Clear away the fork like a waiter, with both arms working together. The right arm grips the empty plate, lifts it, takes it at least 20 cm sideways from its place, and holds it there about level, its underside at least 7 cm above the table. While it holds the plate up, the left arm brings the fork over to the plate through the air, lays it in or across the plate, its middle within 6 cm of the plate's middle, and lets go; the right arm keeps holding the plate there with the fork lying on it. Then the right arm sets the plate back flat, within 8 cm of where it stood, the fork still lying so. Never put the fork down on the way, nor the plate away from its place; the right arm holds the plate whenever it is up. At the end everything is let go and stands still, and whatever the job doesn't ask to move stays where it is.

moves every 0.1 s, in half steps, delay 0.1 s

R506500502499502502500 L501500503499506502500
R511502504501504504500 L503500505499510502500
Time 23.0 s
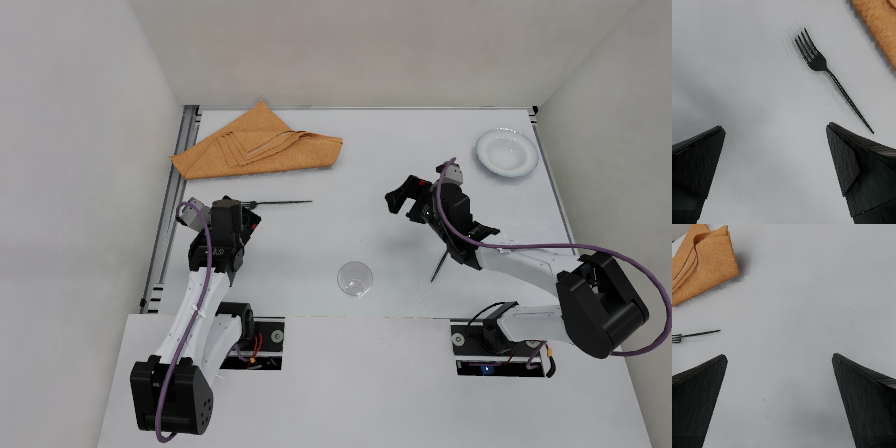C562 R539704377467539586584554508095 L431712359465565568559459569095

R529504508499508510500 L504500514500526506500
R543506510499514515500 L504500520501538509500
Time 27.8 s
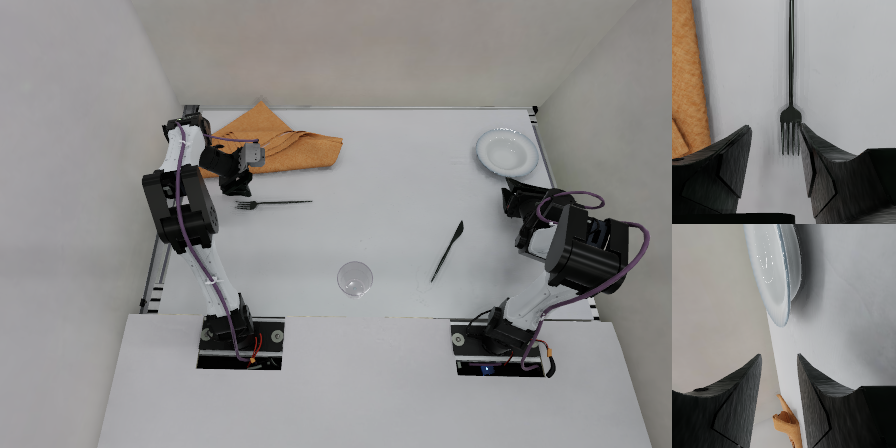C562 R614716394514536592493593464031 L438713393563578509511503401046

R505480510507500498500 L509502484491502495500
R505480510507500498500 L510502482493502496500
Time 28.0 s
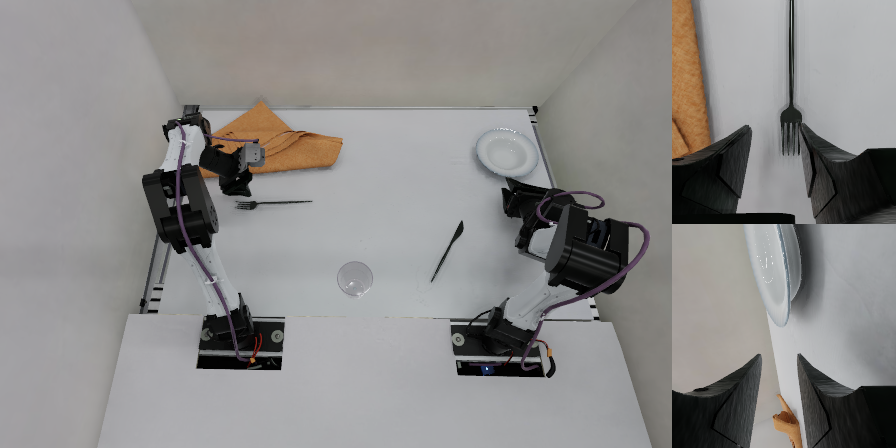C562 R614716394514536592493593464031 L438713392563578508511502401046

R505480510508500496500 L509502486493502496500
R505480510508500496500 L508502488495502496500
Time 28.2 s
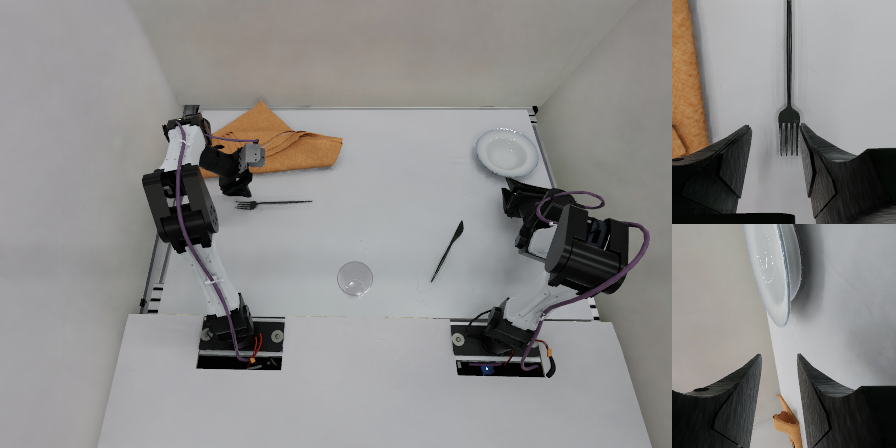C562 R614716395514536592493593464031 L438713392563577508510502401046

R506482508507500498500 L509502486495502496500
R504484508507500498500 L508502488495502496500
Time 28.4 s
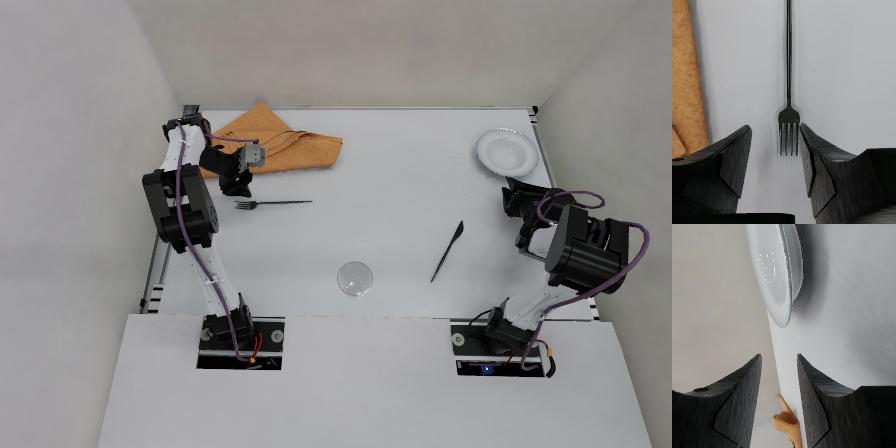C562 R614715395514536592494593464031 L438713392563577508510501401046

R504484508507500498500 L508502488495502496500
R504484508507500498500 L508502488495502496500
R504484508507500498500 L508502488495502496500
R504484508507500498500 L508502488495502496500
R504484508507500498500 L508502488495502496500
R504484508508498496500 L508502490
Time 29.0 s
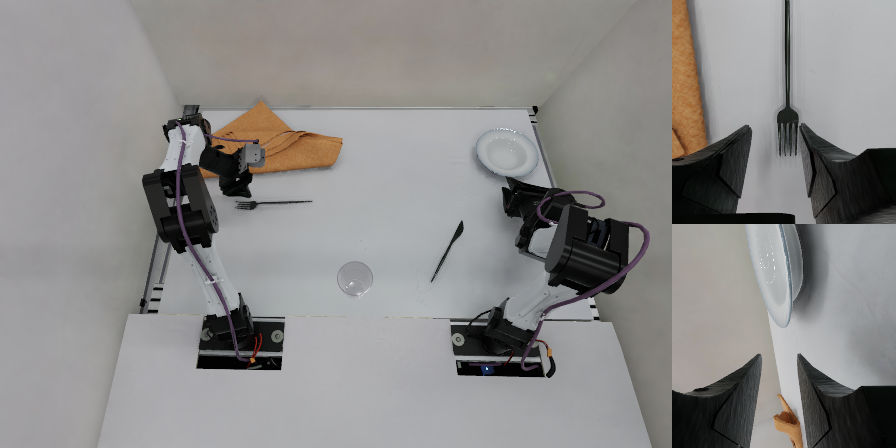C562 R614715395514536592493593465031 L438713392563577507510501401046

R504484508507498498500 L504502493
R504488506 L504502495
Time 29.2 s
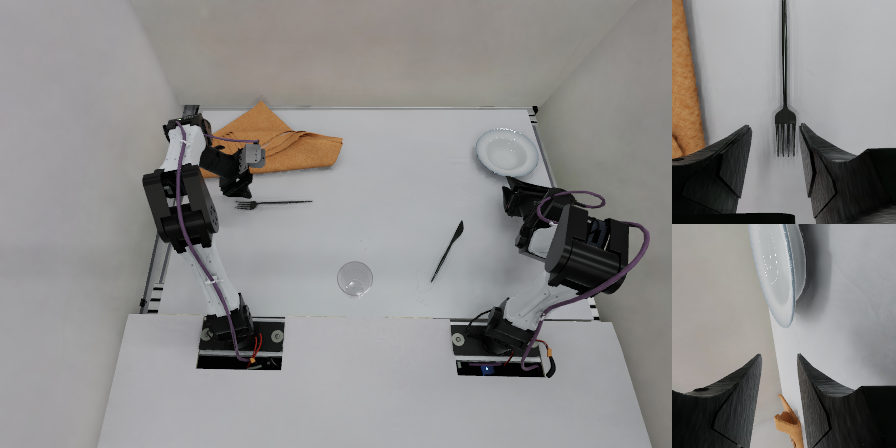C562 R615714395514535593494594466031 L438713391563577506510500400046

R503494503 L504502495
R504496501 L503502497
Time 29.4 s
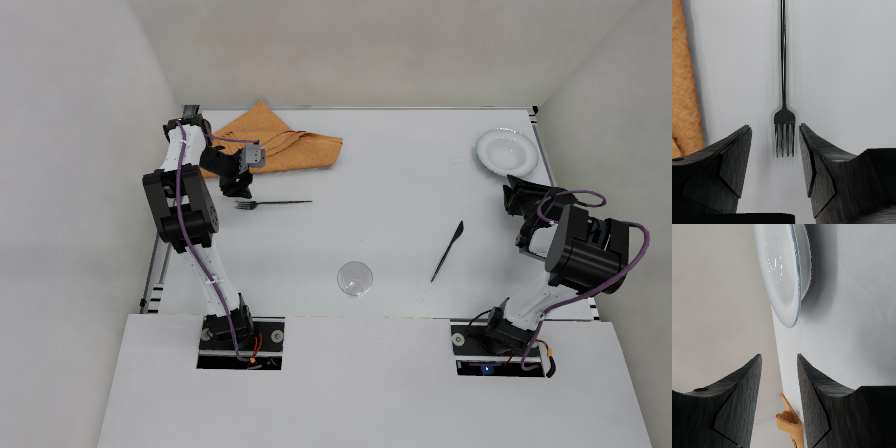C562 R615714395514534593494594467031 L438713391563577506509500400046

L503502497
R502496501 L503502497
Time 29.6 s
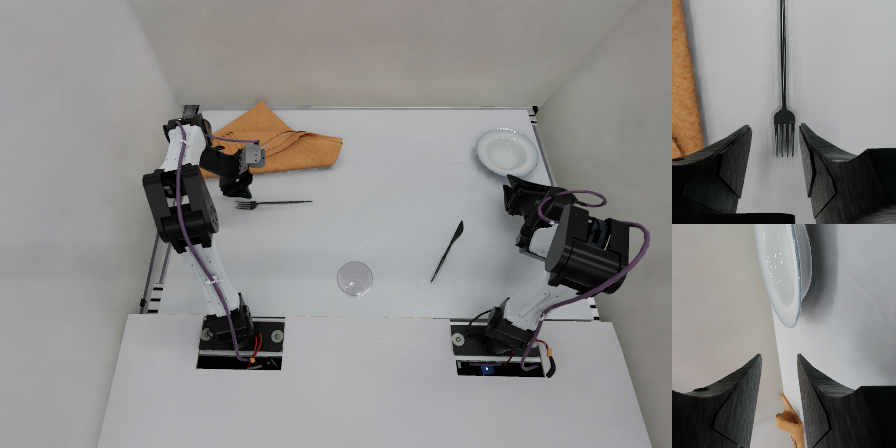C562 R615714395514534593494594467031 L438713391563577506509500400046

R504502506 L509506497
R505506510501502498500 L516510497
R512518521 L529520495
R517524531 L541530497
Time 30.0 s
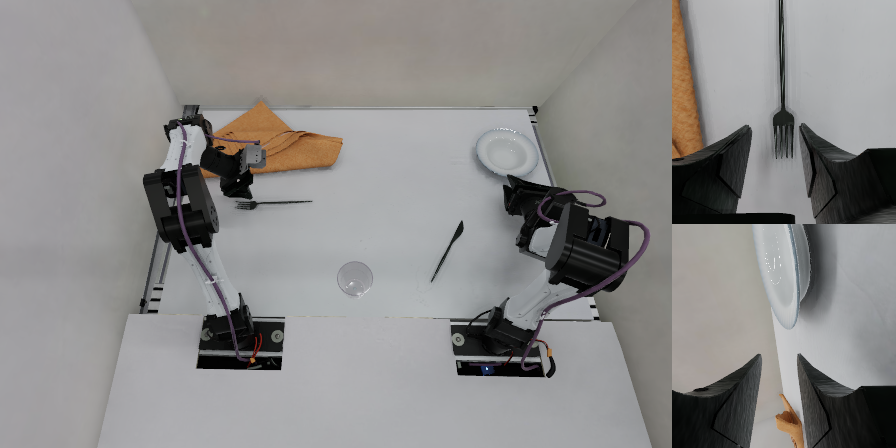C562 R615715396514534593494594466031 L439714390563577505508499400046

R520528540503504499500 L546536501501498498494
R519526544503504497500 L546534509504498499493
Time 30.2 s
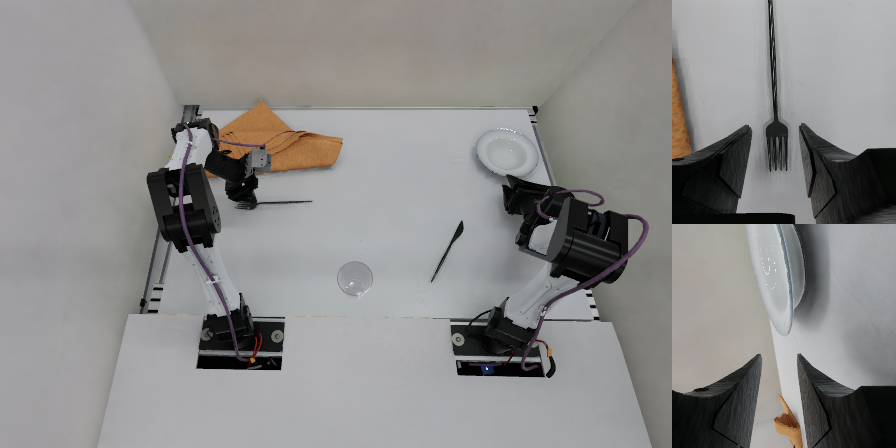C562 R616718398514535593493594466031 L443717389564577502507497400045

R514512534505504497500 L531520515507496498495
R515506532506504496500 L524518516509494499495
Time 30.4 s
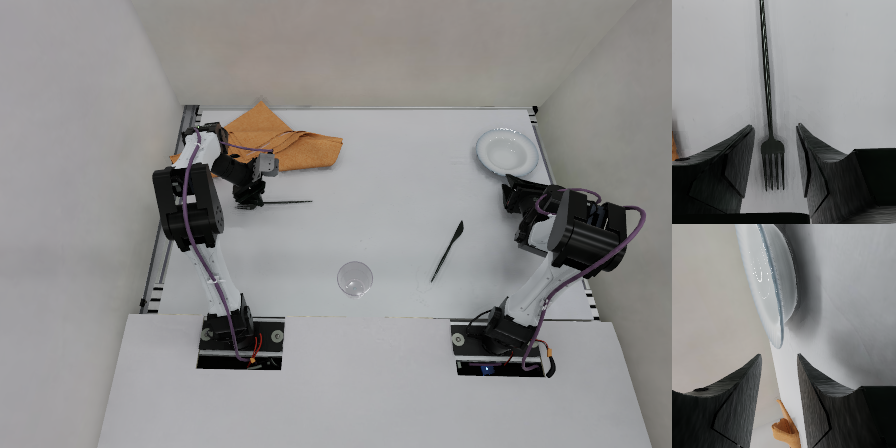C562 R618721401514536592493593465031 L446720388564577500505495400040

R511504531506504496500 L518516516509492499500
R511506531503504497500 L519520513507492498500
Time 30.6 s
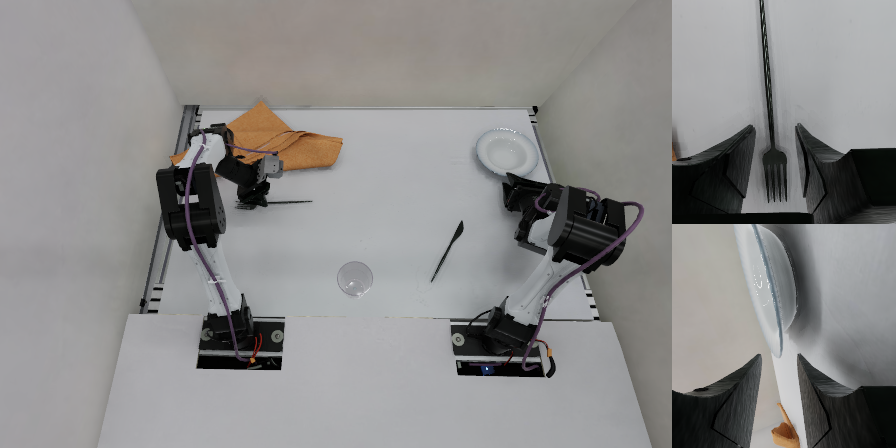C562 R619721403515535593493594466031 L448722388563577500505496400037

R506508525 L516512514507494498500
R501506522 L516506516507494498500
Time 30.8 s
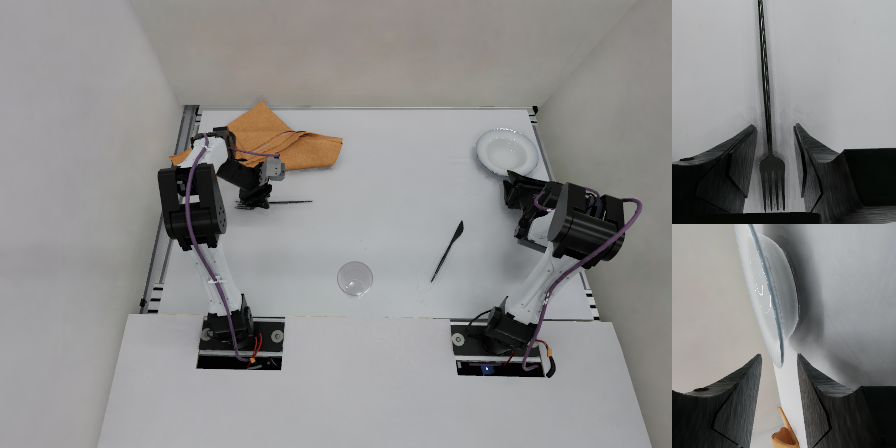C562 R620722405516534593493594467031 L449725388563577501506496400036

R499504521 L513506513507494498500
R497506520 L509510509505494497500
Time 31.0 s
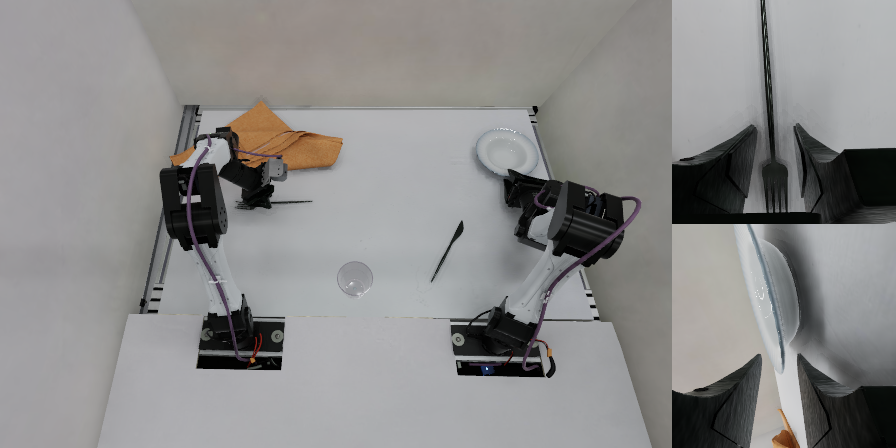C562 R621723407516534593493594467031 L450725389563578501506497400036

R497508520 L510512508505494497500
R498506518 L509510509505496497500
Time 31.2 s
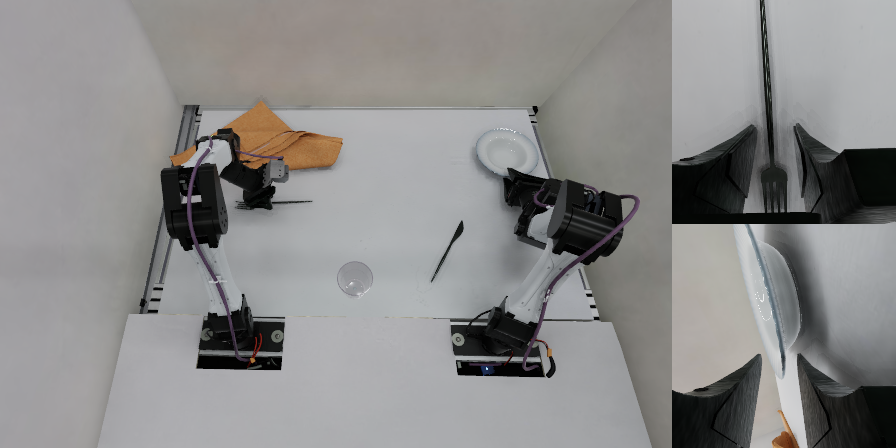C562 R621723408516534593493594467031 L451727389563578502506497400036

R499506516 L509510509505496497500
R496504511 L508504509503496497500
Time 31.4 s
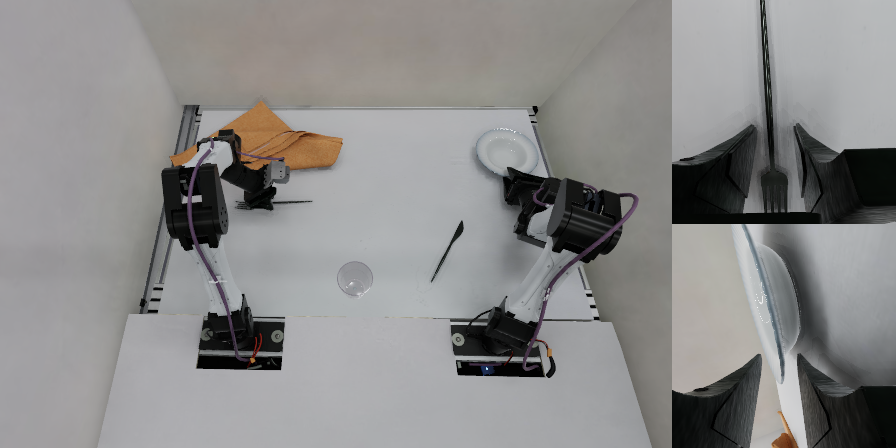C562 R621724409516534593493594467031 L451728389563578502506498400036

R495502509 L506504508503496497500
R494504504 L504502506501496496500
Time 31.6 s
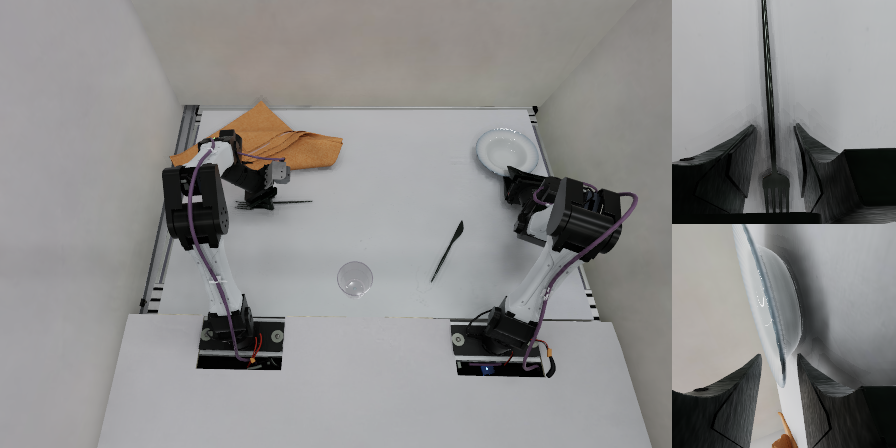C562 R622724410516534593493594467031 L451728389563578503506498400036

R494502504 L504502506
R494502504 L505502504
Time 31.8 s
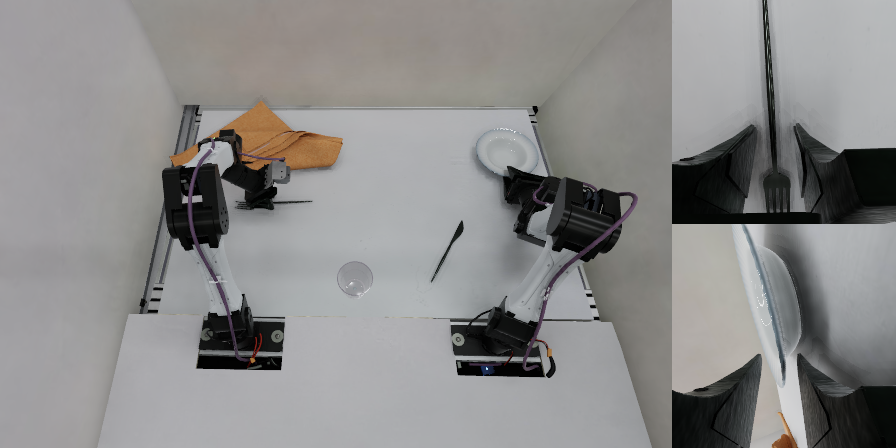C562 R621724410516534593493594467031 L451728389563578503506499400036

R494502504 L505502504
R494502504 L505502504
R494502504 L505502504
R494502504 L505502504
R494502504 L505502504
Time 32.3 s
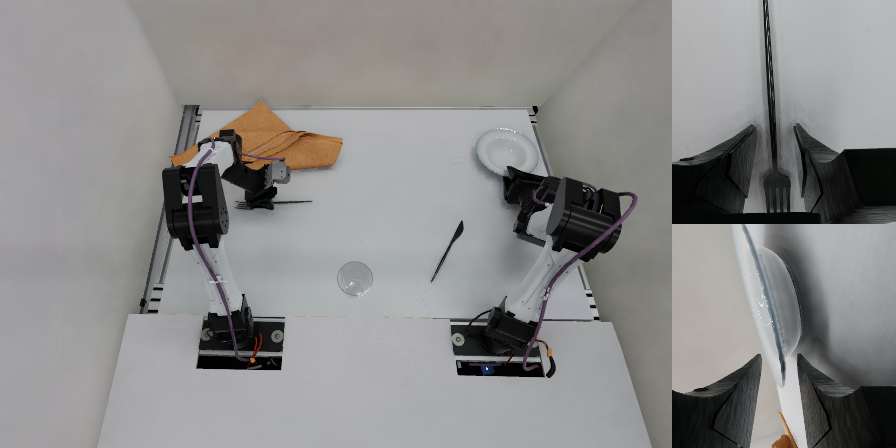C562 R621724410516534593493594467031 L451728389563578503506499400036

L505500504
L503500503
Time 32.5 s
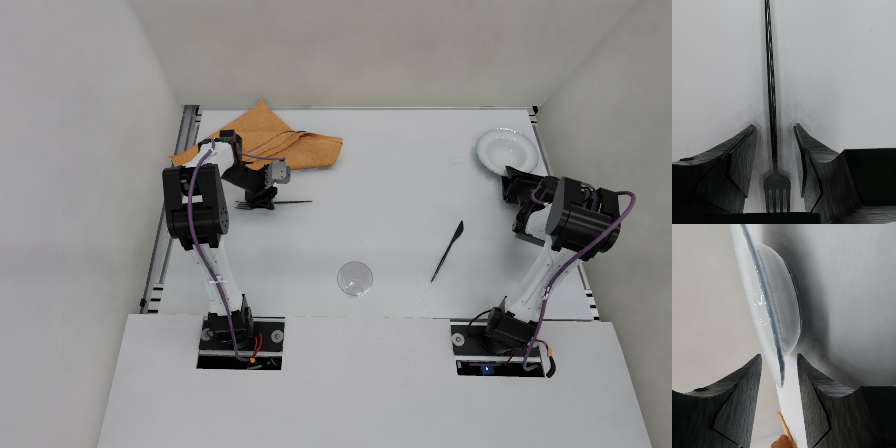C562 R620724410516534593493594467031 L451728390563577504507499400036

L504498501
hold
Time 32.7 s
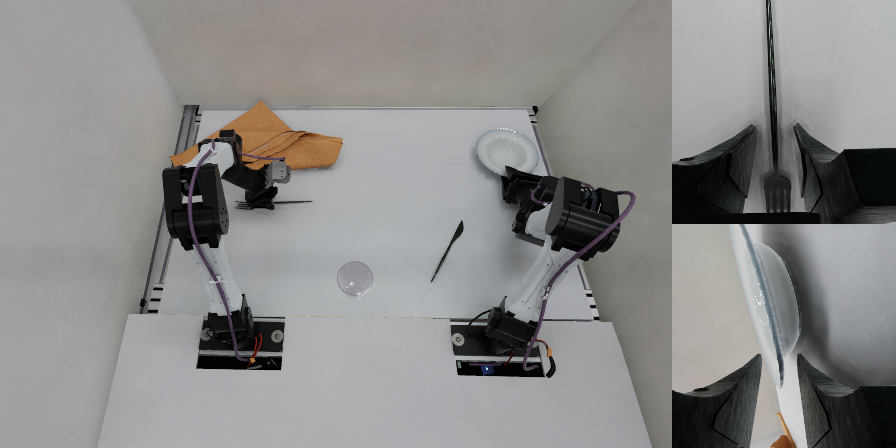C562 R620724410517534593493594467031 L452728390563577504507499400036

hold
hold
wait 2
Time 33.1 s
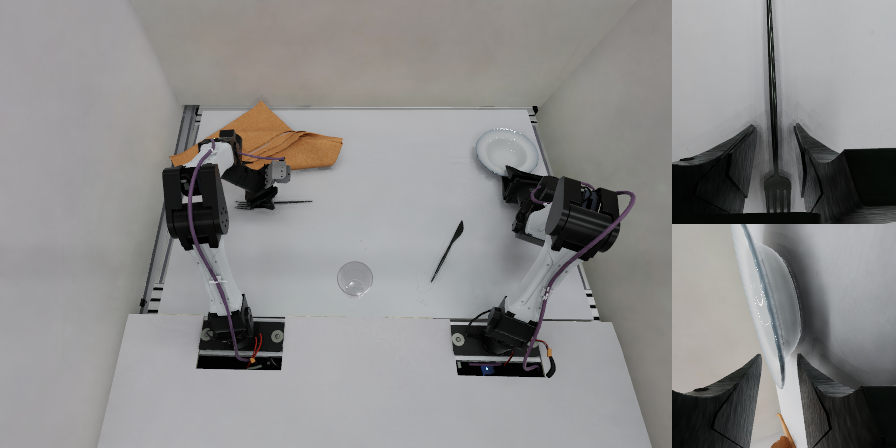C562 R621724410517534593494594467031 L452728390564577504508499400036

hold
hold
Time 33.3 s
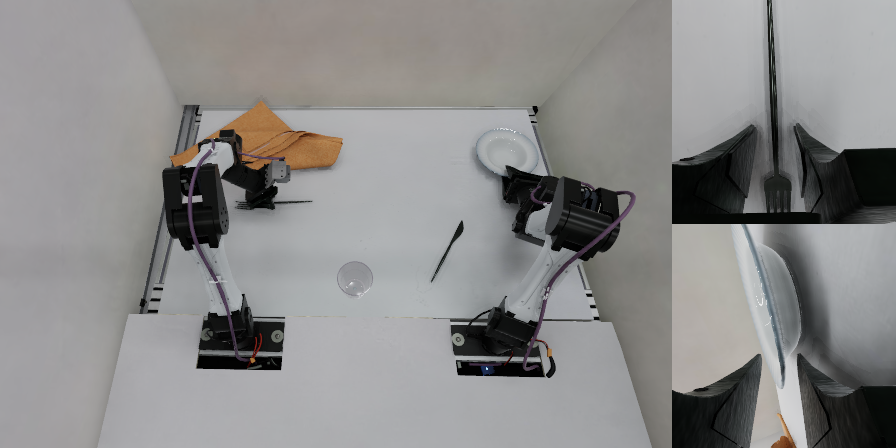C562 R621724410517534593494594467031 L452728390564577504508499400036

hold
hold
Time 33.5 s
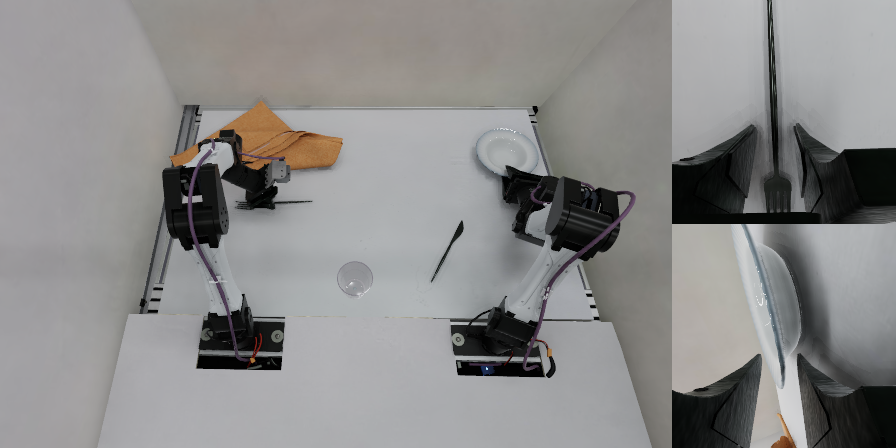C562 R621724410517534593494594467031 L452728390564577504508499400036

R500500500500500500469 L500500500500500500464
R500500500500500500469 L500500500500500500464
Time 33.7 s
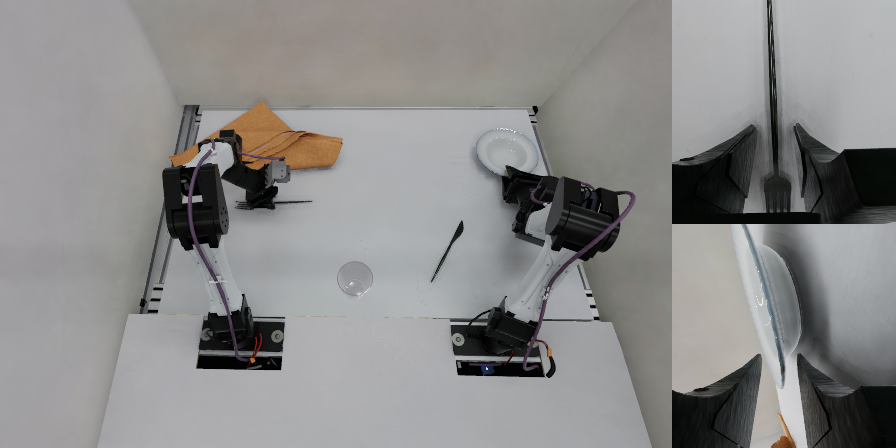C562 R621724410517534593494594467026 L452728390564577504508499400030

R500500500500500500480 L500500500500500500476
R502492501503498499491 L500500500500500500495
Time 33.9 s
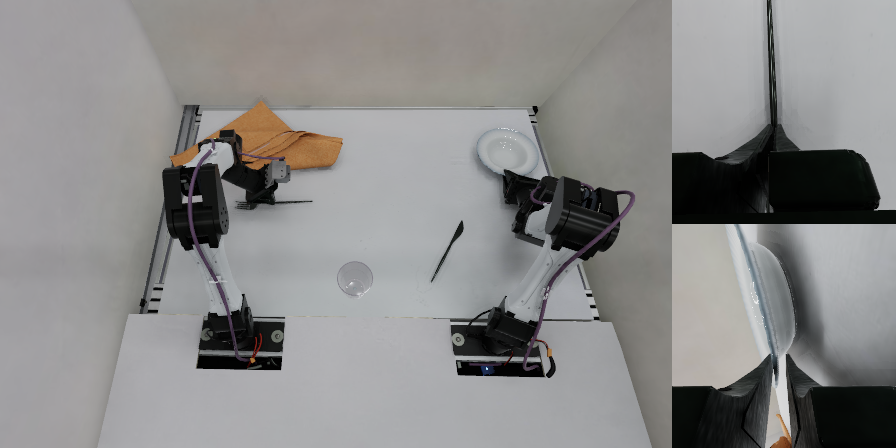C562 R621725410517535592493594466011 L452728390564576504508499400005

R502492501503498499491 L500500500500500500495
R500492500503498499491 L500500500500500500495
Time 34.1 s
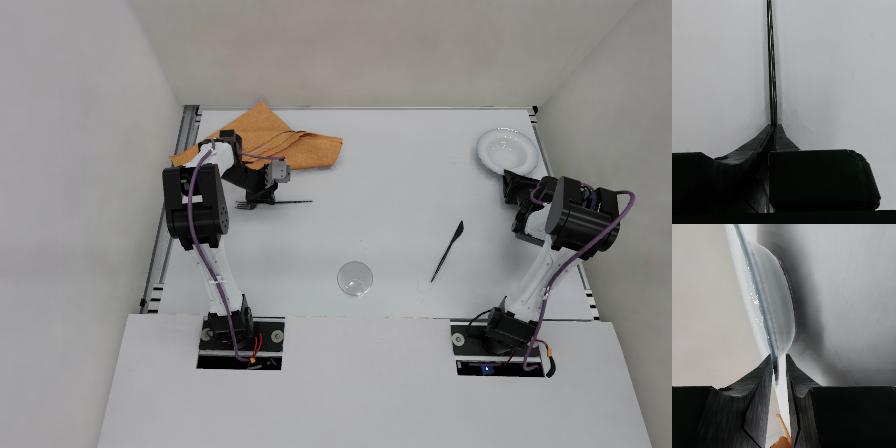C562 R621725410517535592493594466011 L452728390564576504508499400005

R502482501
R502470501
R496442499
R492412497
R492410497
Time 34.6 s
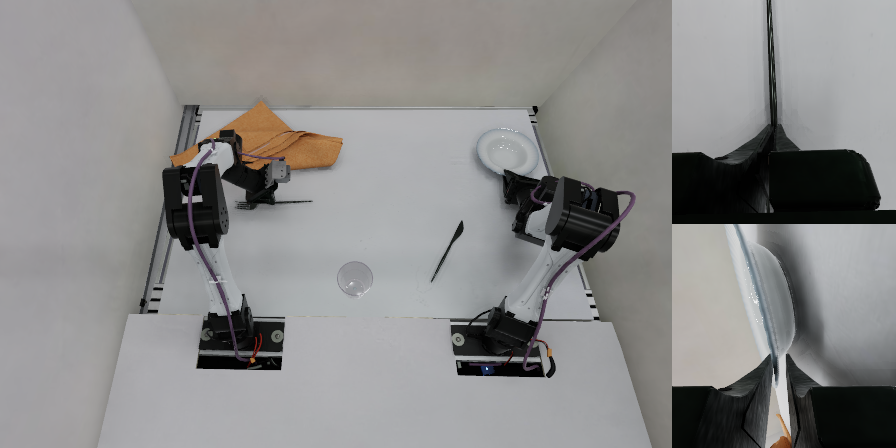C562 R620725410517537592492593464011 L452728390564576504508499400005

R480392496509494497491 L500496500
R472380495514488496491 L500490500
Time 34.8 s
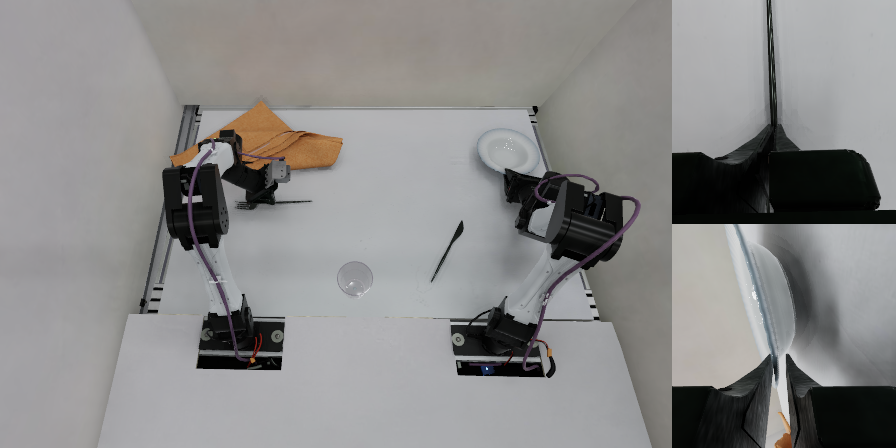C562 R620721409516539590491592462011 L452728390564576504508499400005

R463376492514484496491 L500486500
R437368481516474497491 L500464500
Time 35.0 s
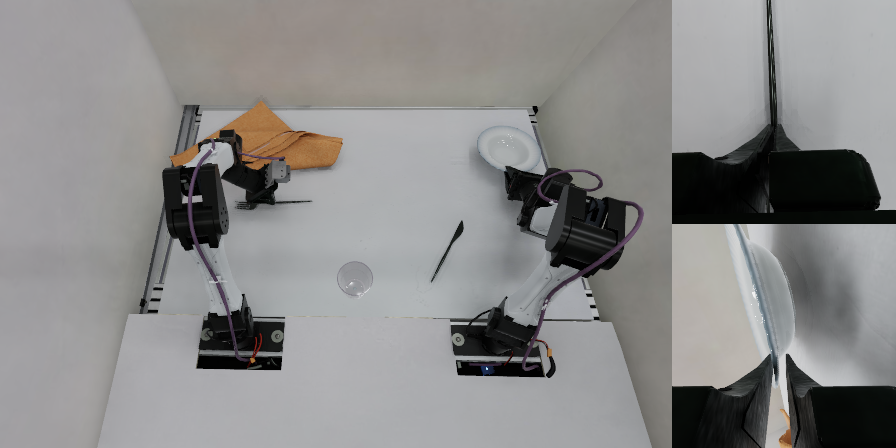C562 R618716408516540590491592461011 L452728390564576504508499400005

R410366472518466496491 L502442501
R394390465516460497491 L504418501502496501495
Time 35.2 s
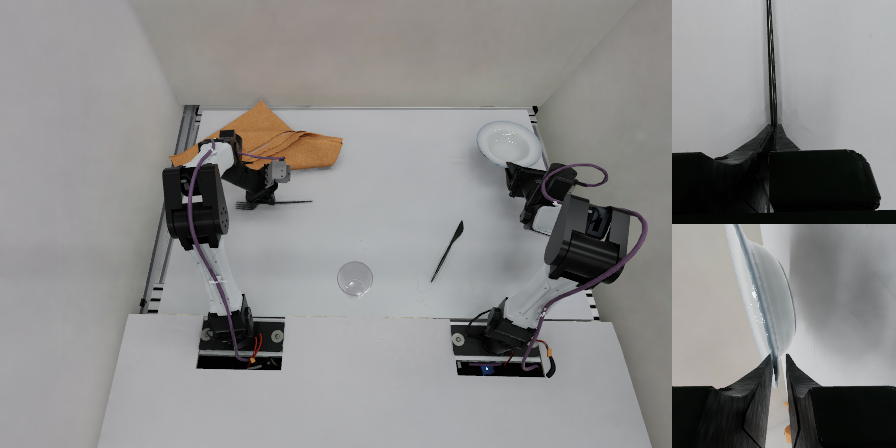C562 R615709406513539591493592462011 L452728389564576503508498400005

R387416458514460496491 L507398504504494501495
R395446455511462497491 L510390501504492501495
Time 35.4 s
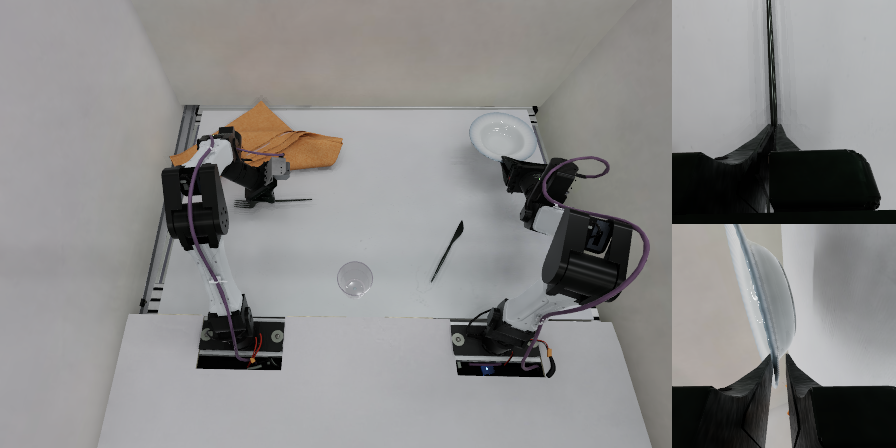C562 R608701405505536593496593464011 L452724390564576503509497400005

R400468452507466498491 L516380501504488501495
R404470453509468499491 L520380498502484501495
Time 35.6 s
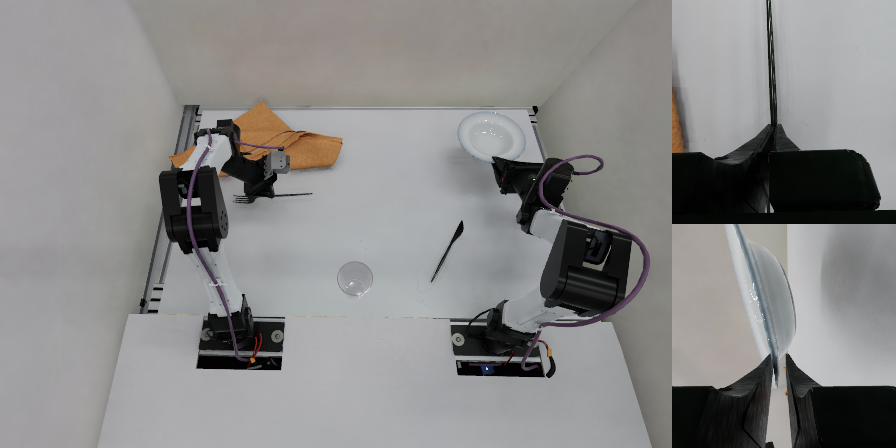C562 R600700402497536593499593464011 L453718391564576505510498401005

R403462455511468497491 L523382495499482502495
R403452457516468497491 L532384494499480502495
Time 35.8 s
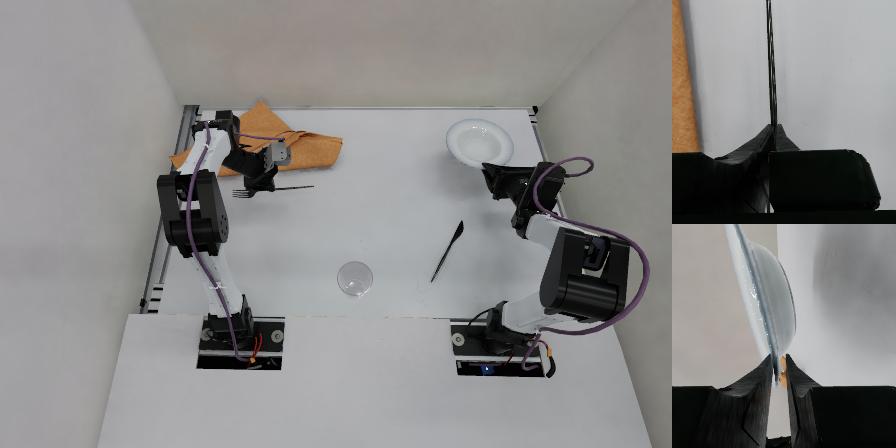C562 R593701398491538592500592461011 L455711391564576508514499401005

R404450458518466497491 L539386496499478502495
R406452458517468499491 L544392496499476502495
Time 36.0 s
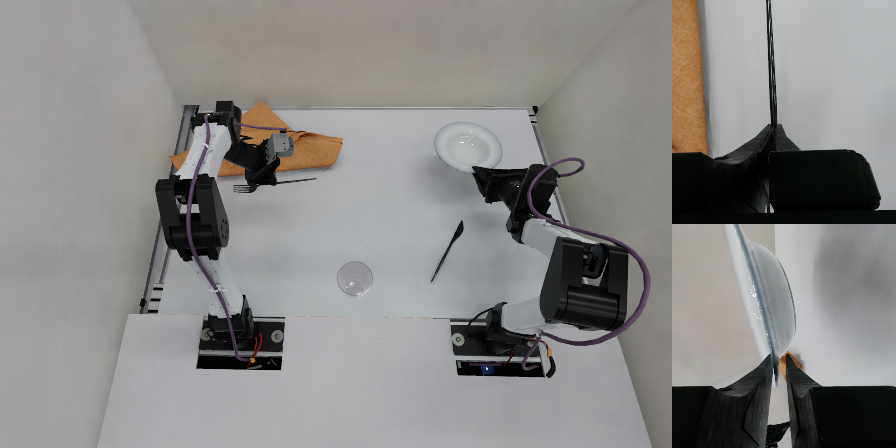C562 R586700396485538591503592462011 L458703391564576510517498402005

R407458456517468499491 L552402496501476503495
R406462454515468499491 L558410498503474505495
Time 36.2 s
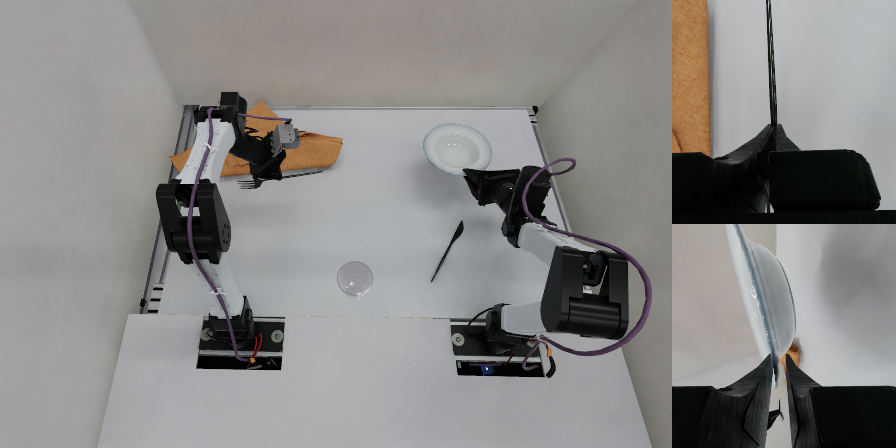C562 R580699393479537590506593463011 L462697391565575512521497402005

R406464454515468501491 L559418501502474507495
R408462455516468501491 L563424506504472508495
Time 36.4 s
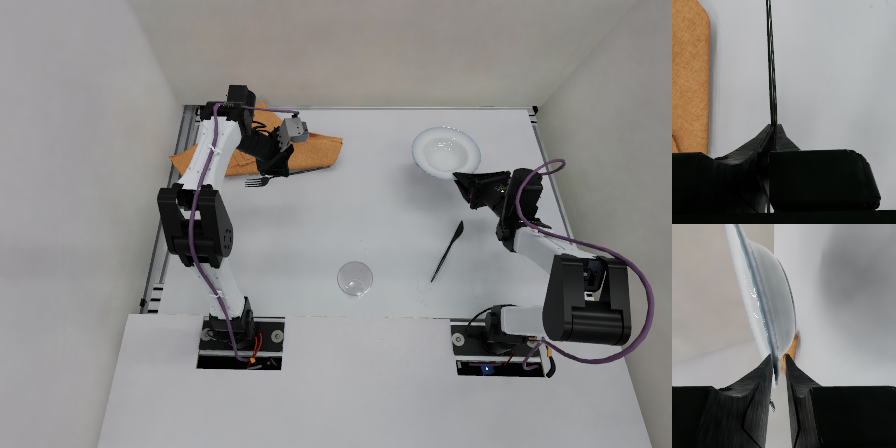C562 R572699390472537589508593464011 L468692390565575512525495403005

R410462455516470501491 L565426515508470507495
R411464456516470501491 L564432517510468508495
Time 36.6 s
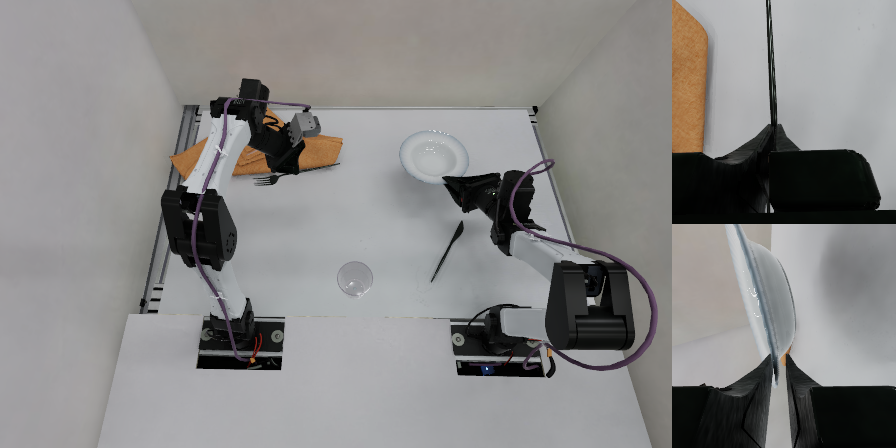C562 R565699387466537586511593465011 L475689389564576513528493404005

R419464458516474503491 L568434523513468506495
R428464463516476503491 L571434528515468505495
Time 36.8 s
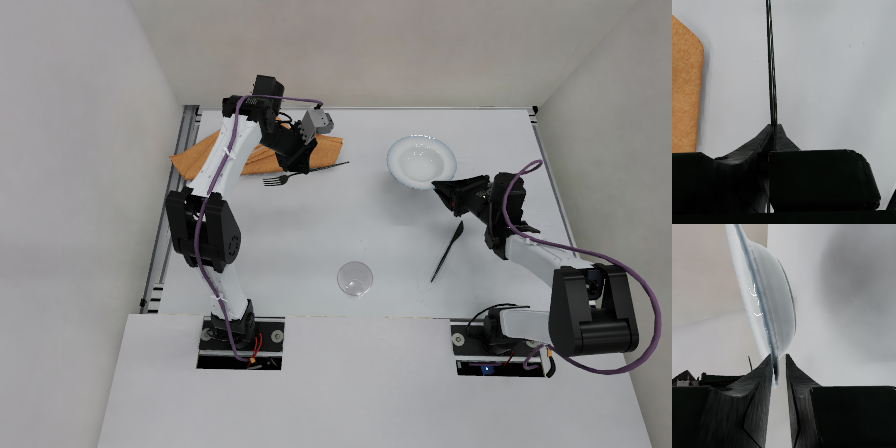C562 R558698383459536584513593466011 L481687388562577514532491406005

R437464468516480503491 L572436532517466506495
R453464478516486503491 L575446533517466506495
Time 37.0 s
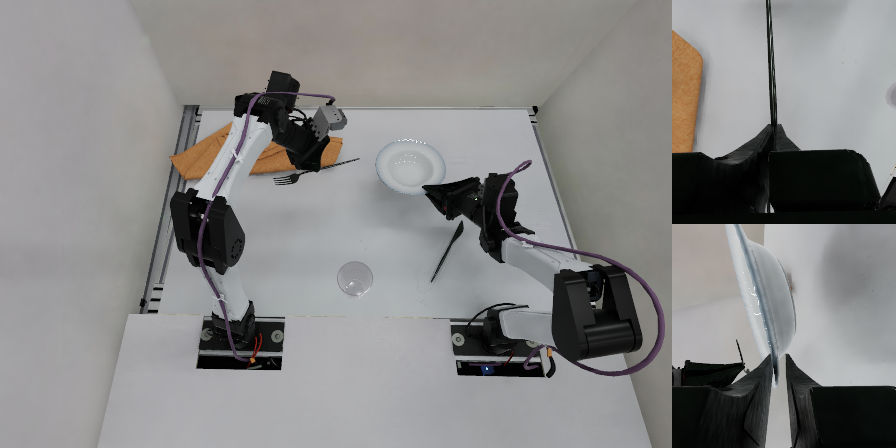C562 R552699381454536581516593467011 L488683387561578517537491407005

R466462482516490503491 L577458536515466505495
R477462488516492503491 L577470540513466504495
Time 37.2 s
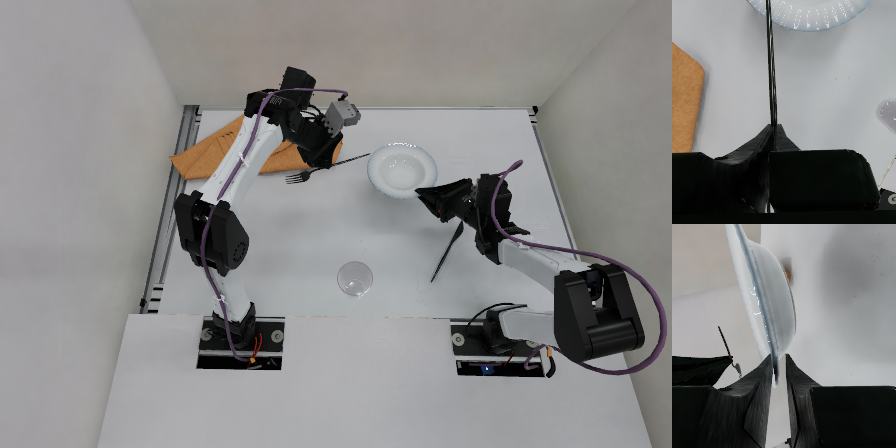C562 R548699379450536579517593468011 L495680387560578521541493409005

R487462494515496505491 L578480543513464504495
R493464496515498505491 L580480545514464503495
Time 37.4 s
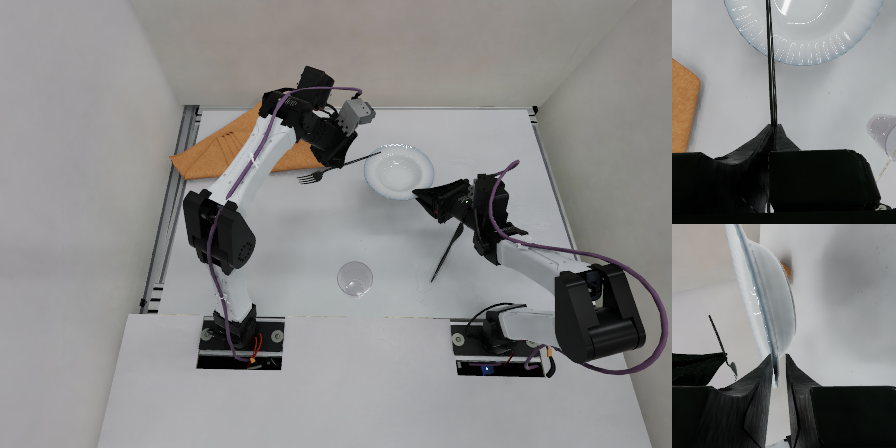C562 R546698378449536578518593468011 L502680387558579522545492411005

R497464497515498505491 L580476544516464501495
R499464497515498505491 L582474544516464501495
